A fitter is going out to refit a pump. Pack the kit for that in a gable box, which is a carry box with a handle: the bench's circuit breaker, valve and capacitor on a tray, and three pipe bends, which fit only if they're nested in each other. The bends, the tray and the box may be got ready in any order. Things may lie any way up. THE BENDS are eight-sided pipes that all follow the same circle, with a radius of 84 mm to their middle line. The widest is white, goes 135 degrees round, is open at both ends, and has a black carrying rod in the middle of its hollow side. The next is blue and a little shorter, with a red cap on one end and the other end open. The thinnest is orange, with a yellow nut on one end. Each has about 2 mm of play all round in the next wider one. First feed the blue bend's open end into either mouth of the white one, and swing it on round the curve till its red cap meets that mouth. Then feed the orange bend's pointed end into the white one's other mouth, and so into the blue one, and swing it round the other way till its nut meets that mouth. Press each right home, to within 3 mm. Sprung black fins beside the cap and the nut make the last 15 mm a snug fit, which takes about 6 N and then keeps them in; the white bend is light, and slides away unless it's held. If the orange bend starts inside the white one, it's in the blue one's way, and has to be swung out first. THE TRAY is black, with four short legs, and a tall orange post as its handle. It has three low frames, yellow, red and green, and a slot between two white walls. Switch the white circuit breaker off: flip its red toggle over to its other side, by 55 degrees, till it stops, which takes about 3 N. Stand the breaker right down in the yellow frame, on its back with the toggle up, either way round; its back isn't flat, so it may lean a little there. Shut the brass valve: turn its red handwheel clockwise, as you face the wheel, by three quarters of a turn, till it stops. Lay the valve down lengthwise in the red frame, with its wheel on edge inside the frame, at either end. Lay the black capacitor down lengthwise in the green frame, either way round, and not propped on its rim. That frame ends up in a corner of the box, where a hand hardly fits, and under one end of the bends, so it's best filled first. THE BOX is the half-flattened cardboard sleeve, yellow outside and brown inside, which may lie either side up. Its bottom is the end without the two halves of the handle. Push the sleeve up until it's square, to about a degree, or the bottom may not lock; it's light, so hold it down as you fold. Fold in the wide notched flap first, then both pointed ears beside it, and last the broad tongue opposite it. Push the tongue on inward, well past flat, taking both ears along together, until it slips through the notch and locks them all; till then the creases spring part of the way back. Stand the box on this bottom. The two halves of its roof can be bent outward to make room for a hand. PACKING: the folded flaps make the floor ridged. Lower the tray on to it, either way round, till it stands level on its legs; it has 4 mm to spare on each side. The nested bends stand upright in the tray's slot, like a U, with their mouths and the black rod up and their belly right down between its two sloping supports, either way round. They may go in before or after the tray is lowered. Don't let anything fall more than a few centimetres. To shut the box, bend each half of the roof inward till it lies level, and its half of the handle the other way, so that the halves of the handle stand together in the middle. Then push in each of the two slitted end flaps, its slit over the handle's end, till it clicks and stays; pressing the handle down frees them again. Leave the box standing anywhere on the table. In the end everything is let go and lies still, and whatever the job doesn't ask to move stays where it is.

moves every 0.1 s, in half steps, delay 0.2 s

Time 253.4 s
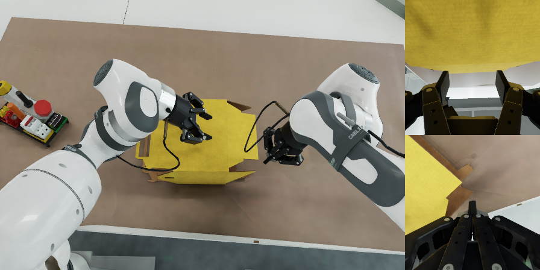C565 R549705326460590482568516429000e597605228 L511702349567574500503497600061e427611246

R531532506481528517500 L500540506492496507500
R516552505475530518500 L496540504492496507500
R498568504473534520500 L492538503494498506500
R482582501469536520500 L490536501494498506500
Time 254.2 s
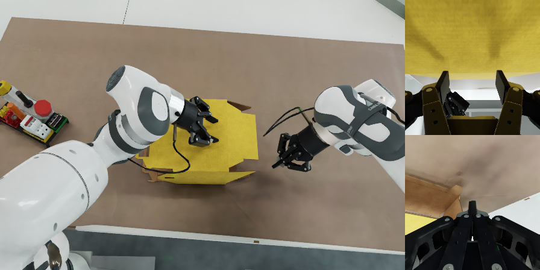C565 R556721327442577475545505411000e599604243 L515708350567574500501499600061e426610252

R468550504496514502500 L486528499499500508500
R470534504500510502500 L486528499499500508500
R472528504502508502500 L484534499498502506500e494498523
R476524504502508502500 L484540499498502506500e490496529
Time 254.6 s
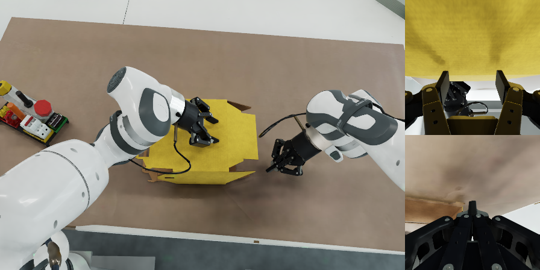C565 R554731327438574473539499408000e599605253 L515709350567574500501499600061e426610254

R482518503502508502500 L484538499496502506500
R486512503502506502500 L482542497496502506500
R488508503504506502500 L482542497497502508500
R488504505504506504500 L482542495499502508500
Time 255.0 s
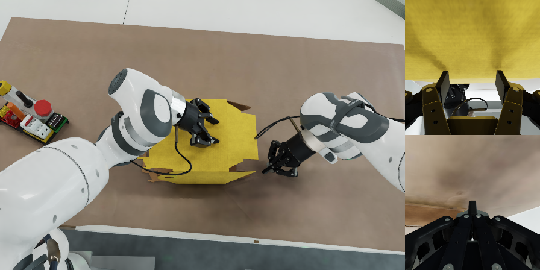C565 R552734327439574473539498408000e599605255 L515711350567574501500499600061e425610255

R488504505504506504500 L479546494499502508500
R488504503504506504500 L479552490499504510500
R488504503504506502500 L479554488499504510500
R488504503502508502500 L479556482499504512500
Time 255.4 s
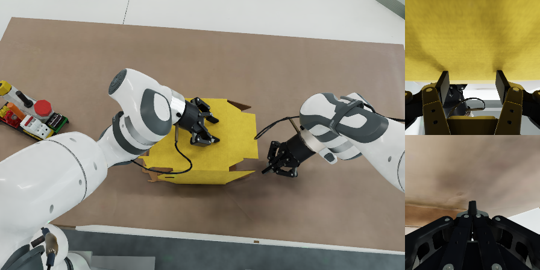C565 R552734327439574473539499408000e599605256 L515711352568573501499499600061e424609258

R488504503502508502500 L476556478499506512500
R488504503502508502500 L474556474497506514500
R488504503502508502500 L474556472497506514500
R488504503502508502500 L472556472499506514500
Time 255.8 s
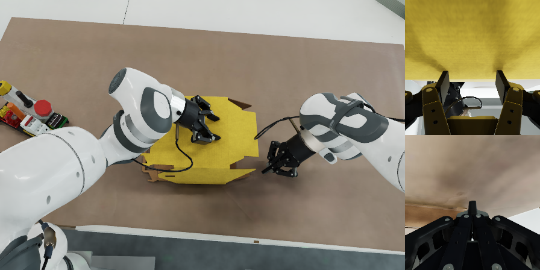C565 R552734327438574473539499408000e599605256 L516711353569572501499499600061e423609261

R492504499 L472556472499506516500
R496504496 L472556472499506516500
L472556472499506516500
L472556472499506516500
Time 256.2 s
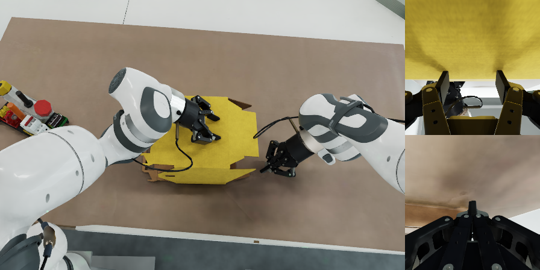C565 R551734328437574475536499407000e598605256 L516711353570572501499499600061e423609261

L472556472499506516500
L472556472499506516500
L472556472499506516500
L472556472499506516500
L472556472499506516500
L472556472499506516500
L471556466499506516500
L473556460499506516500
L473556456499506516500
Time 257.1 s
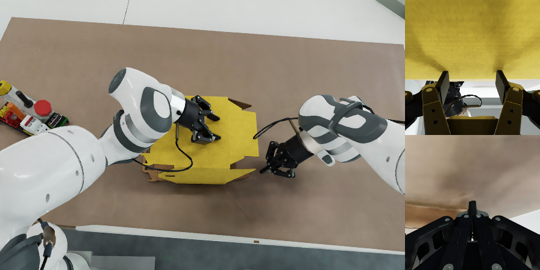C565 R550735328437574475536499407000e598605256 L516711353570572501499499600061e423609261

L470554452499504514500
L469554456499504514500
L469556462499504514500
L469556466499502516500
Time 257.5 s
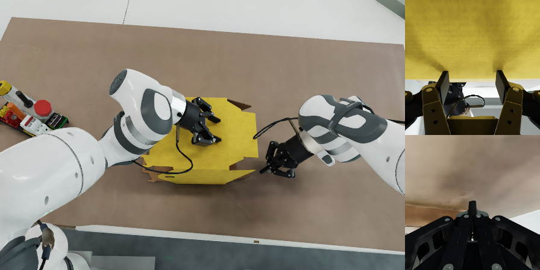C565 R550735328437574475536500407000e598605256 L517711351570572500500500600061e422609261

L467556468499502516500
L467556468499502516500
L467556468499502516500
L467556468499502516500
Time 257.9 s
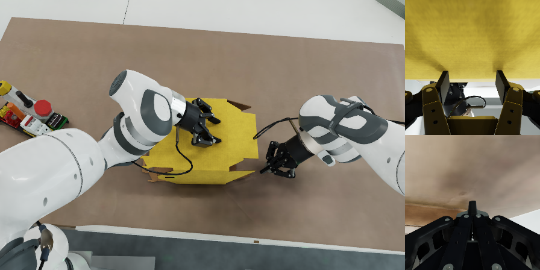C565 R551734328437574476536500407000e598605255 L517711351570572500500500600061e422609260

L467556468499502516500
R492510503 L467556466499502516500
R486518503 L467556464499502516500
R480528504 L467556464499502516500
R476536506 L467556464499502516500
R474536506 L467556466499502516500
R473534508 L467556466499502516500
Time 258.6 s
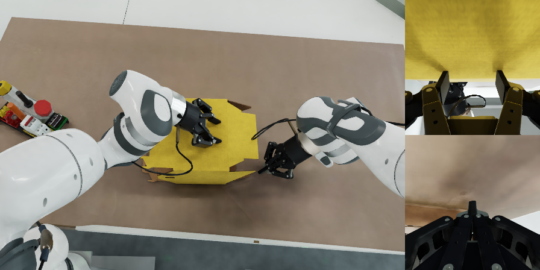C565 R549735327437574477535501406000e598605255 L517711350570572500500500600061e422609260

R471526508 L465556467499502516500
R467520511 L465556467499502516500
R465514513 L465556467499502516500
R465512515 L466556469499502516500
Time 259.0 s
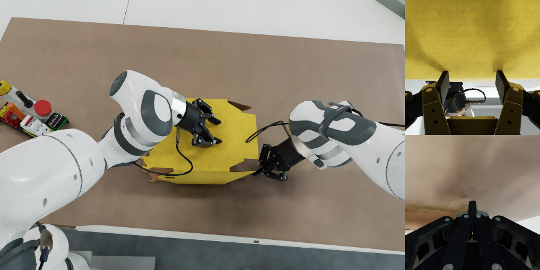C565 R545738327437574477535501406000e597606257 L517711350570572500501500600061e422609260

R463502515493498513500 L466556469499502516500
R453492516490498523500 L466556469499502516500
R445486516485496535500 L466556469499502516500
R443482518479494546500 L465556467499502516500
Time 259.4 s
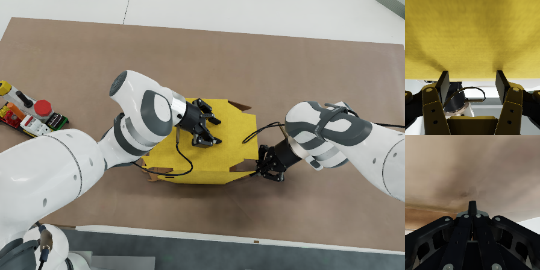C565 R543738326437574477535501406000e597606258 L517711350570572500500500600061e422609260

R439488521476494550500 L465556467499502516500
R450500524476494550500 L465556467499502516500
R458512531479502544500 L465556467499502516500
R461516535483510537500 L466556469499502516500
